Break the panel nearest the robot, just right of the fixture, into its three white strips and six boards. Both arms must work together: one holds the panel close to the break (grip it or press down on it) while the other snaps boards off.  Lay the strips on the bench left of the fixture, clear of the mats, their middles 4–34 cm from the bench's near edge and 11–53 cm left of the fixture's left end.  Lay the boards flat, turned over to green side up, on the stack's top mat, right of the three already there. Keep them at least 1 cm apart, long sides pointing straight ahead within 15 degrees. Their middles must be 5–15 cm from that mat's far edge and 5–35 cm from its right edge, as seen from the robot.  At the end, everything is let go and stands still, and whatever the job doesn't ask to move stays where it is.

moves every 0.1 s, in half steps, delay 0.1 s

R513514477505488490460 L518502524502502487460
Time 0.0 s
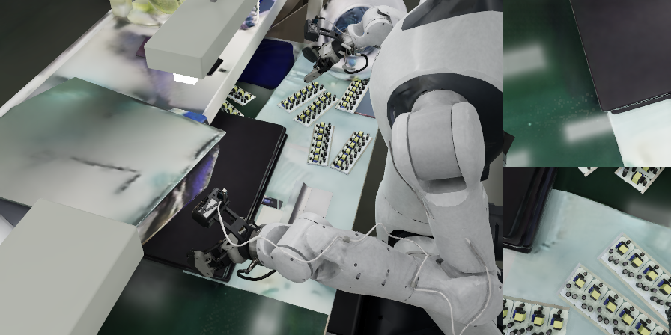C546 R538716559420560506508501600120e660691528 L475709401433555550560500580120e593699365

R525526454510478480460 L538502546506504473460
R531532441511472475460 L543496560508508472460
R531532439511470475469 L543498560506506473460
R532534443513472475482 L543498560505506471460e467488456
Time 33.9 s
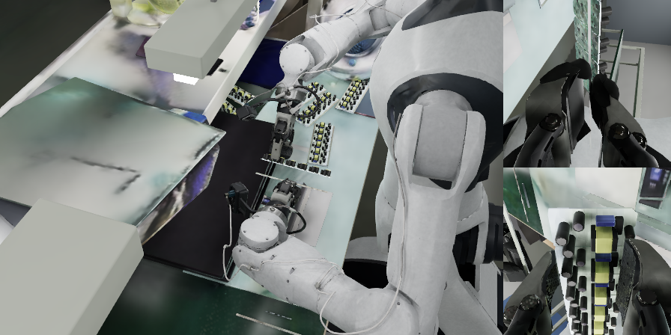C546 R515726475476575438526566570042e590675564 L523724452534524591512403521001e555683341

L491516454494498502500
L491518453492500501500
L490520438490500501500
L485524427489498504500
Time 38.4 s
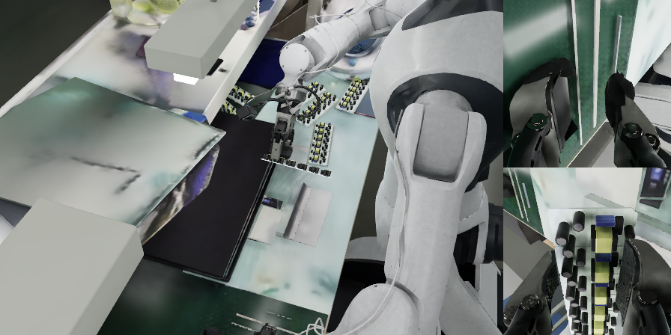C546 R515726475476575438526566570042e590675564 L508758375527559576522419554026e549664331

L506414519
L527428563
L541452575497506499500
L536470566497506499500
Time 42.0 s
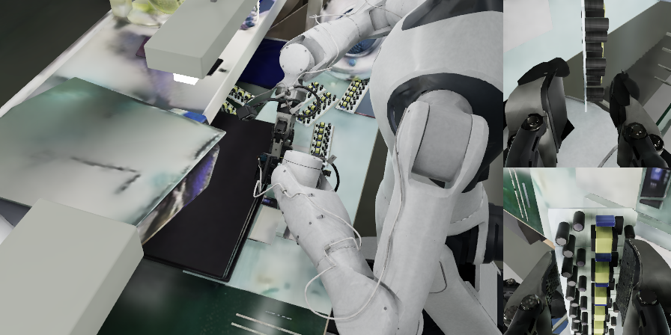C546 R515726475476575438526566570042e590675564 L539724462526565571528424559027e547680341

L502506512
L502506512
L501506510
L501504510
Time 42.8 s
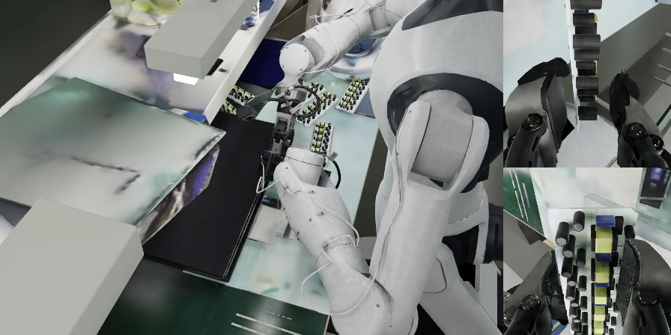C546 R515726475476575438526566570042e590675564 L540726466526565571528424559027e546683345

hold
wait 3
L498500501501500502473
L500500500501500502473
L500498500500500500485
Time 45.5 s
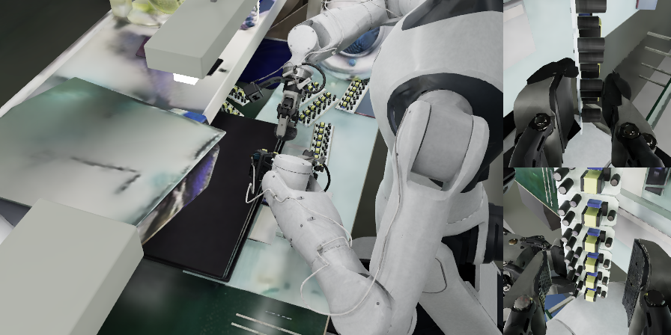C546 R519718488473560425520580557053e604669571 L534725469528555578524417550016e547685346

R515498577473502509500 L439498526527496485490
R515500577473504509500 L439496526527496487490
R507504548494490527500e527504500 L463500516525508517490
R502508520516478549500e513510496 L487502504522520549490e501508510
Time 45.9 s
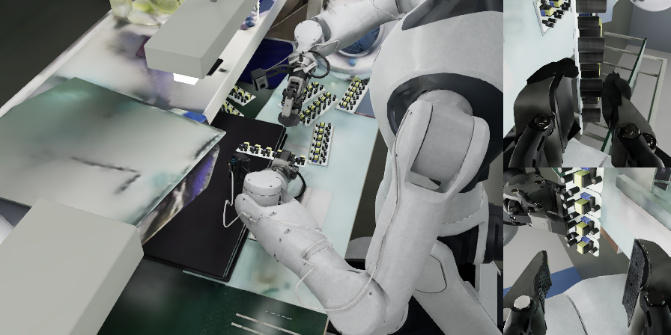C546 R522716502469543415510590542053e613667573 L523724474531537588519407532016e546689352

R498500501525468570500 L503500501525532570490e503504503
R500502500528462579500 L503498501531536581490
R502500499529460581500 L503498503532536584490
R501500502531460582500 L503500501531536582490
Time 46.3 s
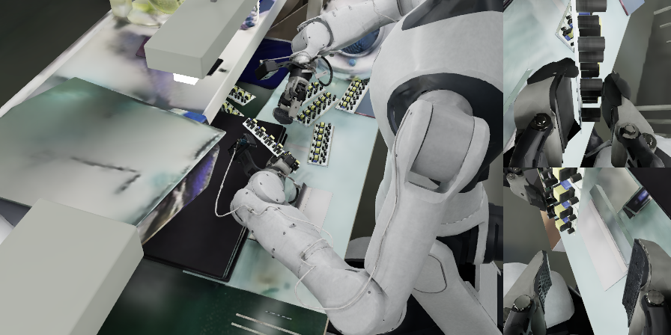C546 R522716503468542415453571552053e615668572 L522723474532536588570429504016e546690353

R500498500531460582500 L504498501531538582490
R500498500529460583500e515530487 L503498501531536582490
R501500497529460583500e517538482 L505496503533536582490
R502500499530458585500 L505496503533536582490
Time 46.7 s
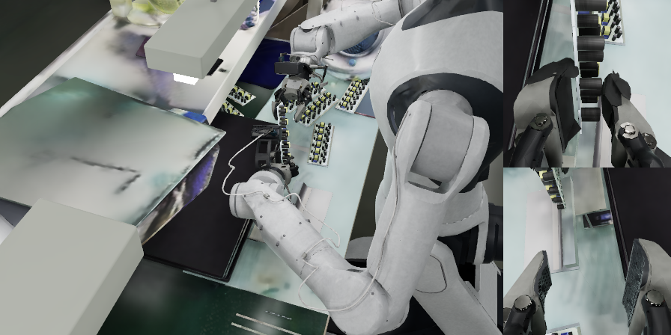C546 R523716503468542415411516542053e617671571 L523724474533538587594487469016e547691353

R503498497532454593500 L505496503535540587490
R504500499535448602500 L510498499536546598490e450454468
R510500497540442611500 L514498498539554612490e436440464
R516502497547434619500e499482509 L523500493539560618490e439442469
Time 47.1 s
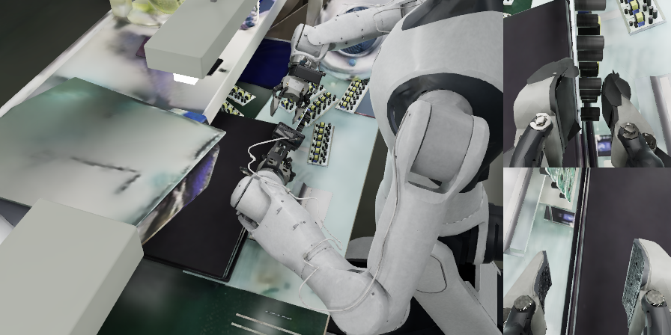C546 R522716503464540416409465522053e618675569 L521723475529537588580541456016e547690353

R525506494551428622500e497482509 L527502491538560616490e455454479
R527506493552428620500 L522502491535556606490e468468487
R524508496545440599500 L513502496525540578490
R513506502531460570500 L504500501522528562490
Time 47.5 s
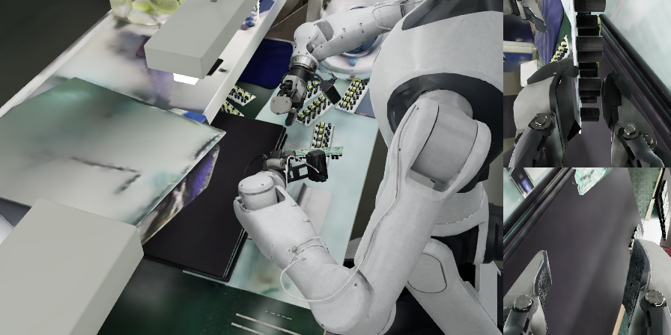C546 R525718502469540414469410469053e618674570 L523724474532539586501591458016e539683349

R497508484498484540500 L503500503526514527490
R488512464472496518500 L502498508530504496490
R495518472478500503500 L502506506516500493490
R494516477482502504500 L501506504514500491490
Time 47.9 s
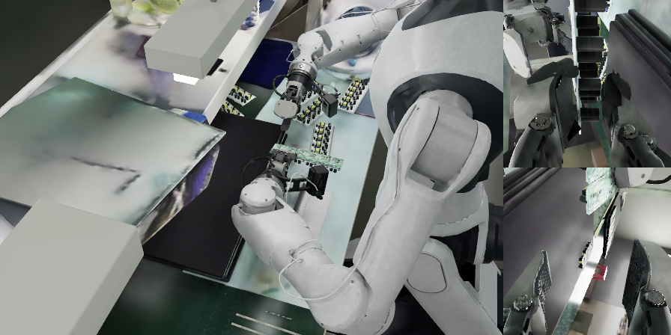C546 R523719498468528410490404473053e616677568 L523724475533528590488596474016e539684350

R489510474479500507500 L500498506520500491490
R491514471478500505500 L500504506518500492490
R495512485488500502500 L501504504511500494490
R498512488490500501500 L501502504509500495490
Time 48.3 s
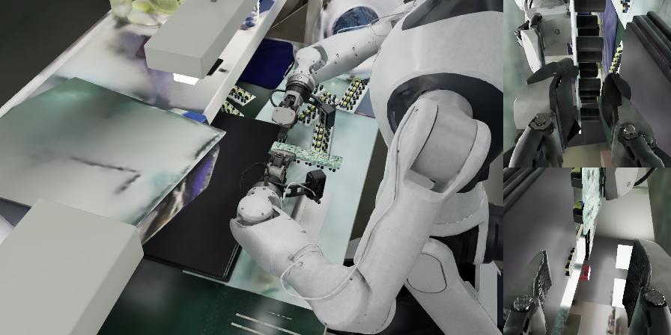C546 R521721493467514407495401487053e614684564 L522724476534515593493599486016e540687353

R496506489489500504500 L503498503511500496490
R498508486489500504500 L503500503510500497490
R498508488490500503500 L503502503509500495490
R499508490492500501500 L501500504509500495490
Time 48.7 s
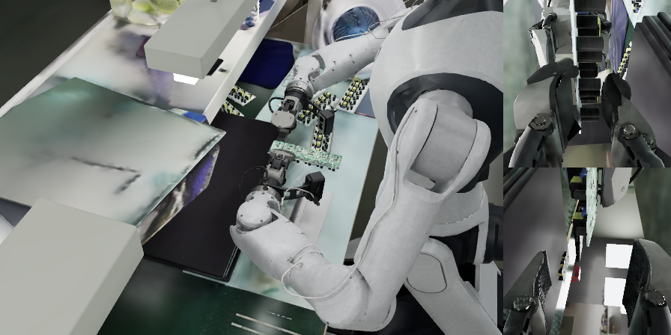C546 R520722491467505406498400495053e612687561 L522723476534508594495600493016e541689355

R497508490492500501500 L503502503507502496490
R497508490492500502500 L503500503508502498490
R499508490494500502500 L501500504508500498490
R501506496
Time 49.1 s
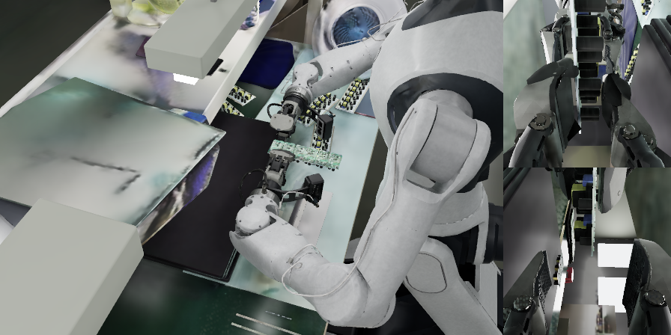C546 R519723489466500406500400500053e611689559 L522723477535502594497600498016e542691357

R502504499
L504498501
L504498501
hold
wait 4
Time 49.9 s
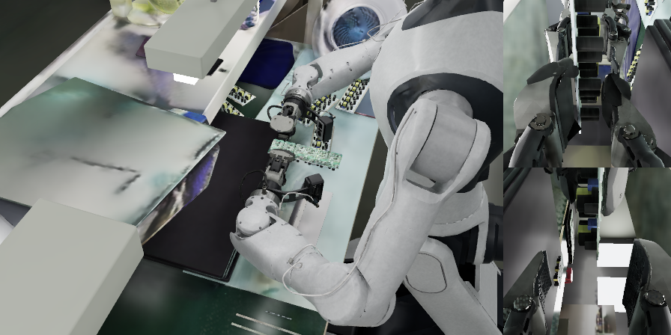C546 R520723488466500406500400500053e611690558 L522723477535502594498600499016e542691357

R497500490499500498476
R494500481499500498476
R493500477498500501486
R494498481
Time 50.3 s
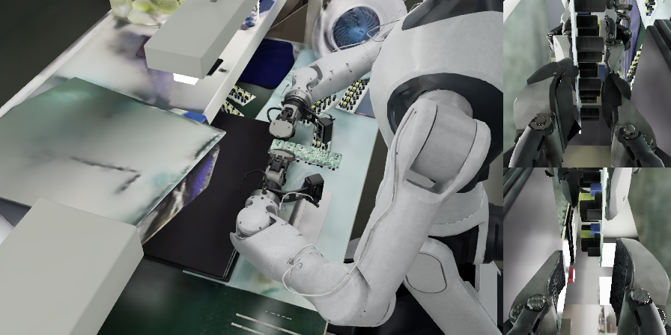C546 R519724486466500406499400501032e610691558 L522723477535502594498600499016e542691357

R496498487
R494498489
R496498487
R496498487
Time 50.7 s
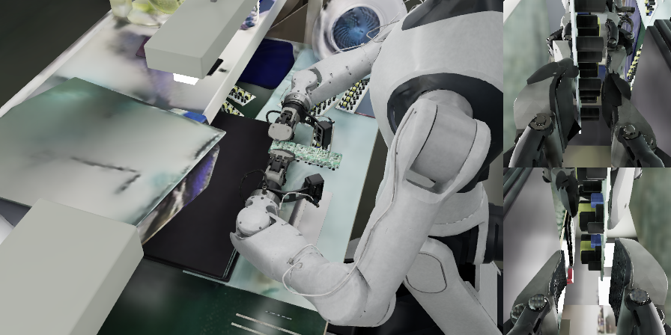C546 R518724484466499406499400501031e609692556 L522723477535502594498600499016e542691357

R494498489
R496496493
R497496497
R497498499
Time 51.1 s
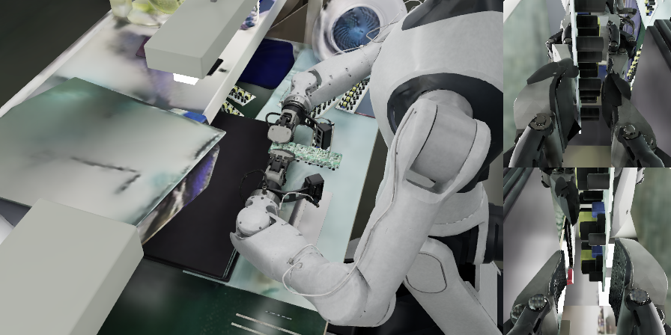C546 R518724482466499406499400502031e609692556 L522723477535502594498600499016e542691357

hold
R497498499
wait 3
R500498500500500500469
R500498500500500500469
R500500500502500499483
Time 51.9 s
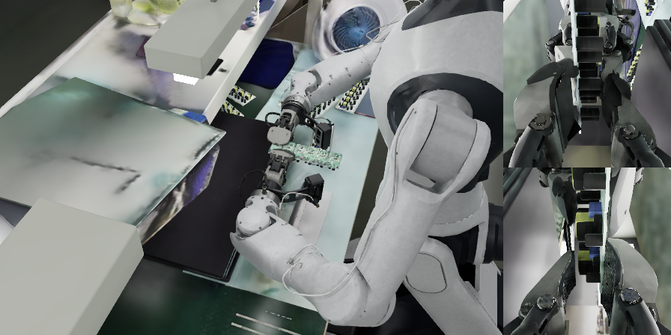C546 R518723482466499406499400501017e609692556 L522723477535502594498600499016e542691357

R500500500502500499484
R500500500500500500484
R500500500500500500484
R502504499495500485490
R502506499488502468490
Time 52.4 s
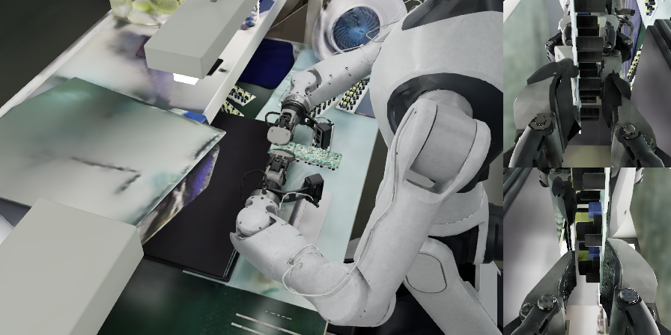C546 R518723482466499406497400502017e609692556 L522723477535502594498600499016e542691357

R504506499486502465490
R506506498486500465490
R506504498486498465490
R505506496486498465490 L496502499
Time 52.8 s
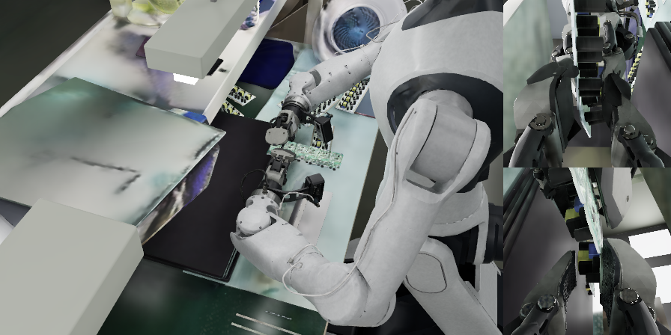C546 R518724482465499406472405511016e609692556 L523723477535501594498600499016e542691357

R480502517497510478490 L496502499
R456500540508520491490 L496502499
R454496545511522494490
R454496545511522494490
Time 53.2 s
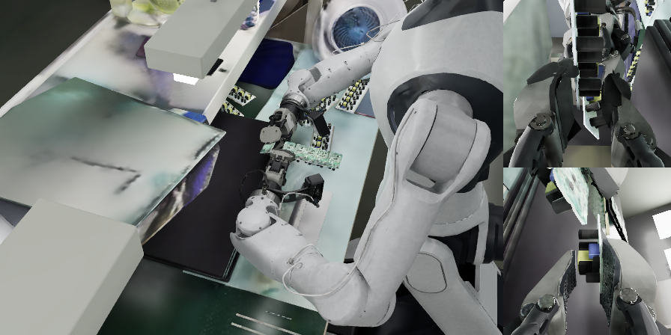C546 R513725486457505410459410515016e610691557 L523723477535502594498600499016e542691357

R450498548511524496490
R454498547510520497490
R456498546511520494490
R448500555513524494490
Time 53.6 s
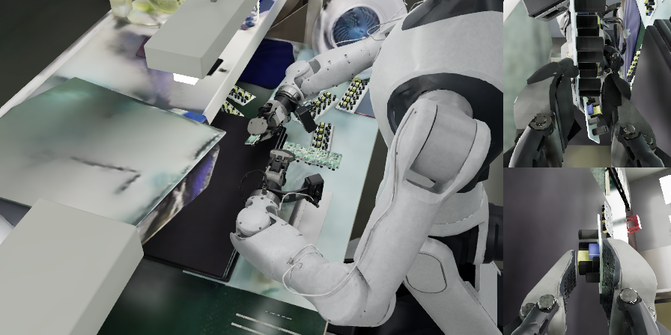C546 R502726496442515420457411514016e610689559 L522723477535502594498600499016e542691357

R457496548510522497490
R457498548510522497490
R454504553511524494490
R457500550511520496490
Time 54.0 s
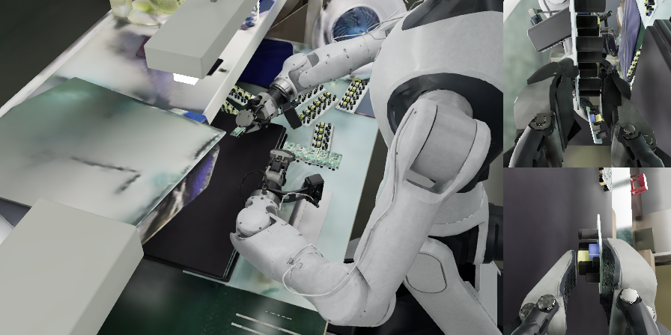C546 R494726504432523431456411514016e610688559 L522723477535502594498600499016e542691357

R459500549511520496490
R455504555511524494490e493508492
R461504548509522495490e492510490
R461506548509524495490
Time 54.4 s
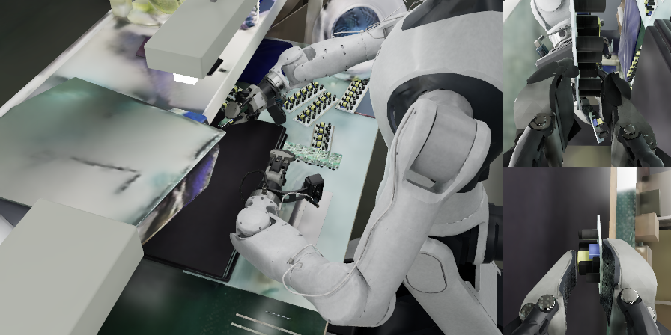C546 R486727514423531444455412513016e608689559 L523723477535502594498600499016e542691357

R457514554513528494490
R468504538510520497490
R468502531509520495490
R461508540514528491490
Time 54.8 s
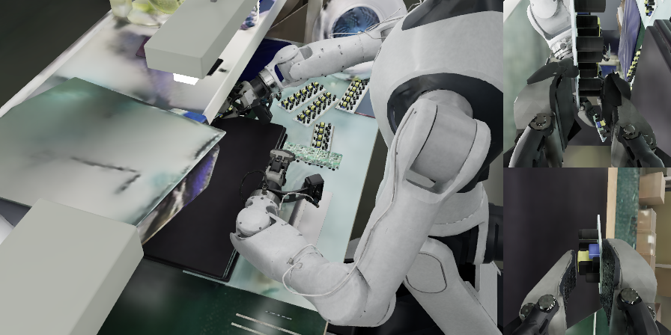C546 R478731524416540463453413514016e605691556 L523723477535502594498600499016e542691357

R457504535516532493490
R461506529515532495490
R466506518515532493490
R471508514515532493490
